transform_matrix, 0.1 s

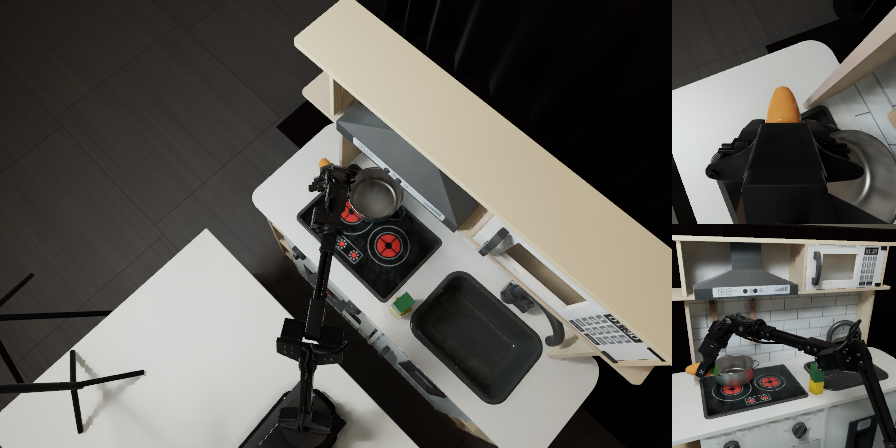R 399 281 82, 34 42 -84, 86 -49 11, 37. Camera 113 12 993, 23 20 -95, 65 -76 -1
matrix: 0.368 0.865 0.341 0.399 0.762 -0.491 0.421 0.281 0.532 0.105 -0.840 0.082; gripper: 0.037

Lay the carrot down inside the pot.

matrix: 0.552 0.708 0.441 0.406 0.630 -0.700 0.335 0.261 0.546 0.093 -0.833 0.090; gripper: 0.026
